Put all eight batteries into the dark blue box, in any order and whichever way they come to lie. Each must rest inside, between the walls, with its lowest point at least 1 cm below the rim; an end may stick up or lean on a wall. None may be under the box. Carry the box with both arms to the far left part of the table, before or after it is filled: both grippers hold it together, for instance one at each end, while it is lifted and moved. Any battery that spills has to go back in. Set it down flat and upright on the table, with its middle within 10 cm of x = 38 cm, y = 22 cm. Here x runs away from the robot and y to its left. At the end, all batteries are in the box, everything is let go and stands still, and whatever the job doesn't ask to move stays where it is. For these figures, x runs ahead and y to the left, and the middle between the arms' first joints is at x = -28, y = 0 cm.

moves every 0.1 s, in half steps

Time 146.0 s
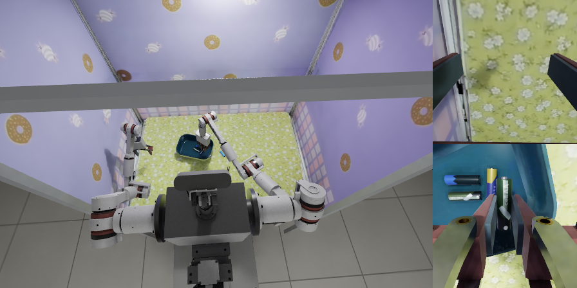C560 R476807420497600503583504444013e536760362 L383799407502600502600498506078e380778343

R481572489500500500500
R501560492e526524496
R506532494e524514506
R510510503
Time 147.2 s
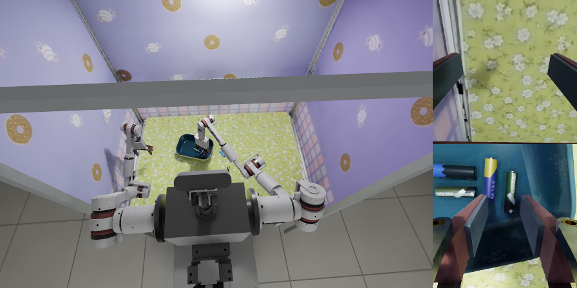C560 R475810418497600502588504453032e541761364 L383799407502600502600498506078e380778343

R534422496502444498500
R575454487502432498500
R608484475502426498500
R628512471500422498500
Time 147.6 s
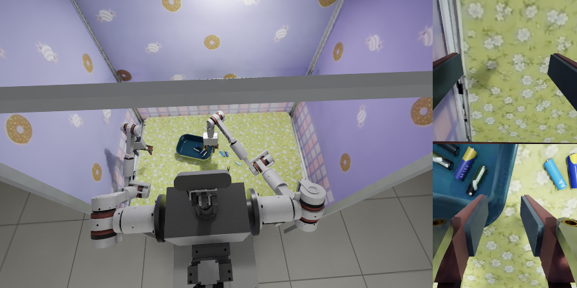C560 R492801414497600502600503505032e555764369 L383799407502600502600498506078e380778343

R628522471500418498500
R630528471500420496500
R628530471500422496500
R622532470500428496500
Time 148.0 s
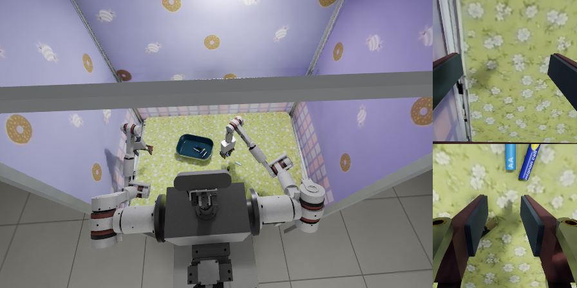C560 R515806408498600501582501557032e578771369 L383799407502600502600498506078e380778343

R616534472500436498500
R590532478500454498500
R567530485500470498500
R535516492500484498500
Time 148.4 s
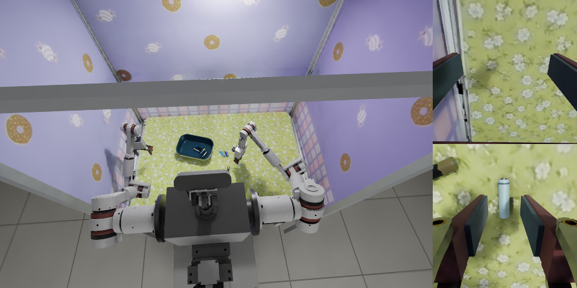C560 R534812403500600500554500584032e599774364 L383799407502600502600498506078e380778343

R510506497e505506490
Re494506494
hold
hold
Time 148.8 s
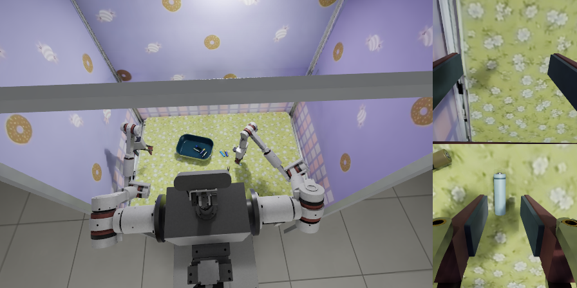C560 R536813403501600501554499584032e600774363 L383799407502600502600498506078e380778343

hold
R496514498
R492530495
R496536496
R500534496
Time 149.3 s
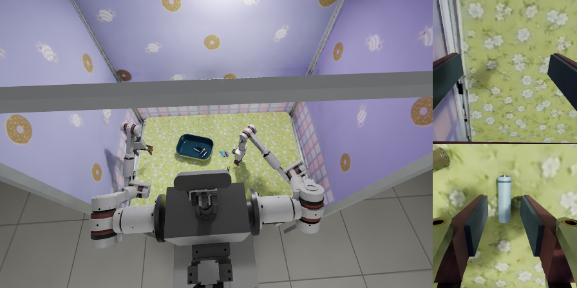C560 R535818402501600500554499584032e600776361 L383799407502600502600498506078e380778343

R502526496
R502518498
R500510498
hold
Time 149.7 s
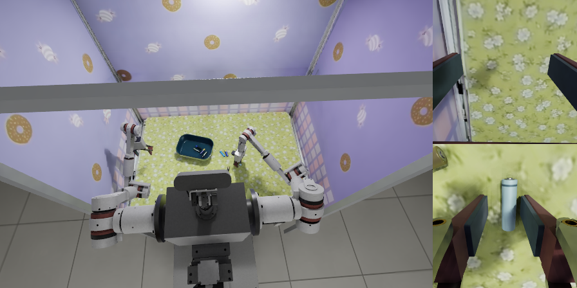C560 R534821402500600500553500585032e600777359 L383799407502600502600498506078e380778343

hold
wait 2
R500500500500498500494
R500500500500498500494
R500500502500500500487
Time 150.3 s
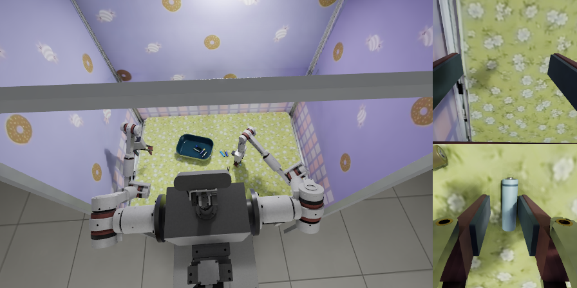C560 R534822402501600500553500585025e600777359 L383799407502600502600498506078e380778343

R500500500500500500487
R500500500500500500487
R500500500500500500490
R494472502500500500492
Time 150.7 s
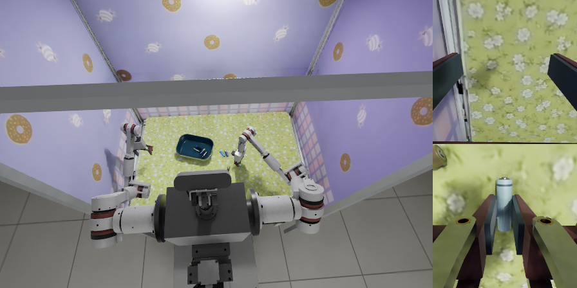C560 R534821402501600500553500585013e599776360 L383799407502600502600498506078e380778343

R486446505500500500495
R449426519504500504495
R416418526506500504504
R391430533508498507500
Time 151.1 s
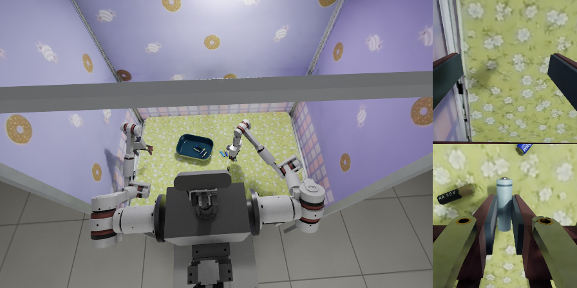C560 R523807406499600502554499584013e589771368 L383799407502600502600498506078e380778343

R381446536507498509500
R377464536507500509500
R373474537509500509500e399478509
R371488535509500509500e402482497
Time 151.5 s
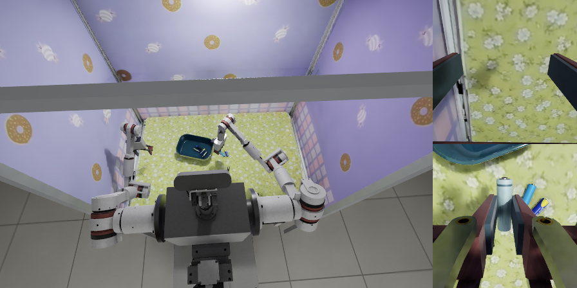C560 R501800413494599508554496584013e572766373 L383799407502600502600498506078e380778343

R370498531507498511500
R373512533507498511500
R377524534509500509500
R396546527508500507500
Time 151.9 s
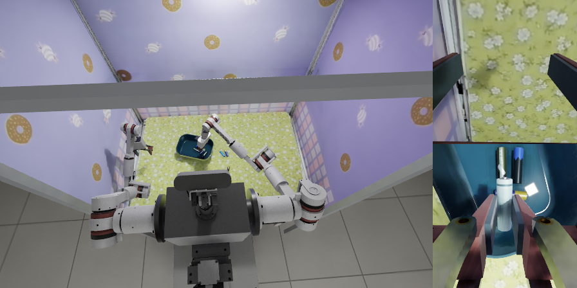C560 R471804422485598515554495584013e554761372 L383799407502600502600498506078e380778343

R410562522506500506500
R447560510e466506476
R480554501
R492530497
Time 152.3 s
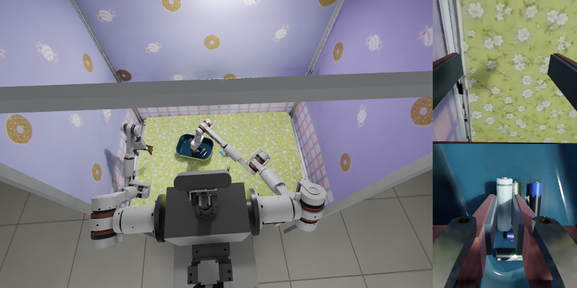C560 R461815425483597517554494584013e547761369 L383799407502600502600498506078e380778343

R498508498
hold
hold
hold
R500500500500500500520
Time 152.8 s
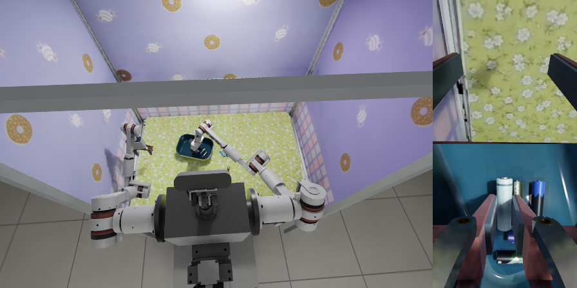C560 R461816425483597517555495584015e547762368 L383799407502600502600498506078e380778343

R500498500500500500520
R508470495498508500516
R517442491496518500500
R556436470494538500500
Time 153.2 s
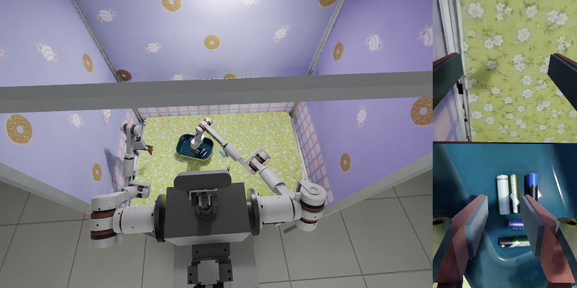C560 R464808422485597517563496577032e548762369 L383799407502600502600498506078e380778343

R594442446490554497500
R613472436486564497500
R617494434486572499500
R621516430484576499500
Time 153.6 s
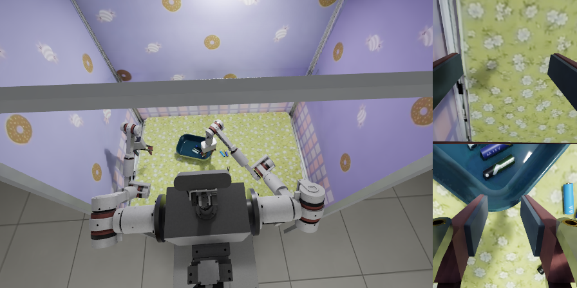C560 R488802408494599512593501537032e555771362 L383799407502600502600498506078e380778343

R619524428484576499500
R615532432486570497500
R611538433486564497500e554552438
R586538448488548499500e548542447
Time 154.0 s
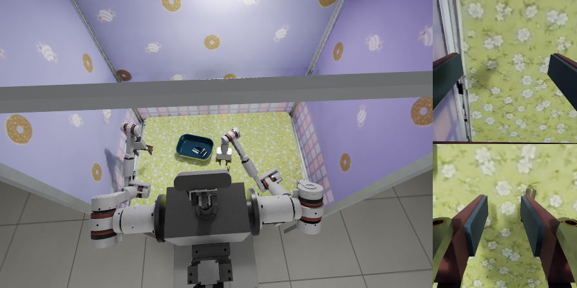C560 R511809394499600503599501487032e564782350 L383799407502600502600498506078e380778343

R563538464492534499500
R531522482496518500500
R508506495
hold
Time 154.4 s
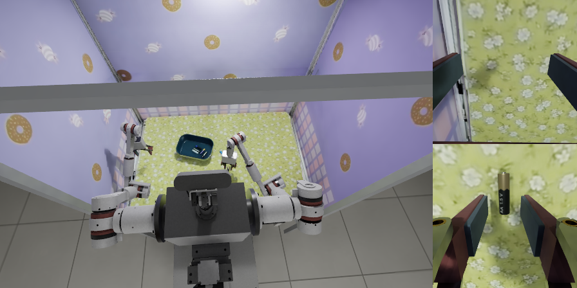C560 R517813390500600500597500476032e568786344 L383799407502600502600498506078e380778343

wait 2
R500516502500498500500
R502530506500496500500
R504534502
R504534500500496498500
